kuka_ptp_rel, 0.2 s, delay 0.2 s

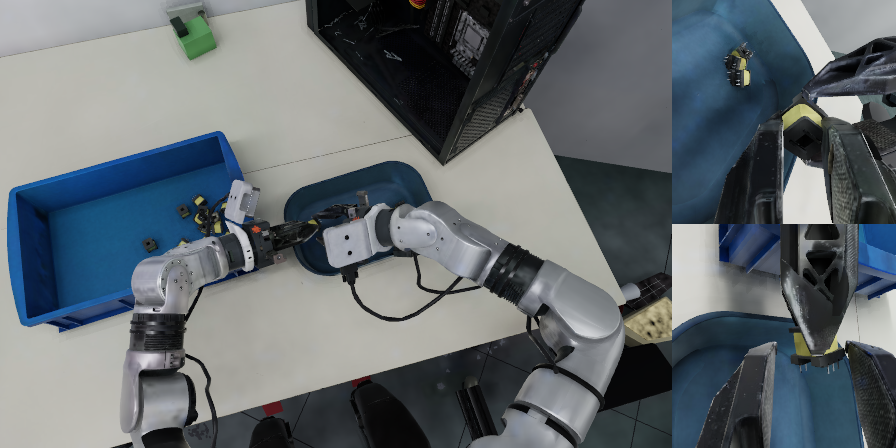R joints -72 -65 70 1 34 1 31, 356 -50 134, 41 71 -57, 83 -2 56, 28. L joints -65 27 -21 37 -63 63 -38, 361 -32 130, 17 -94 -29, -55 -34 77, 14. Camera 118 -9 761, 35 -9 -93, -25 -97 0

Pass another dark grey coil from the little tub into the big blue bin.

R: PTP_REL {A1 2.46, A2 -2.91, A3 -2.22, A4 -9.28, A5 13.26, A6 13.03, A7 -17.57}
R: GRIP(28.4)
L: PTP_REL {A1 -8.53, A2 6.57, A3 -6.64, A4 3.64, A5 6.68, A6 2.42, A7 -4.72}
L: GRIP(0.0)
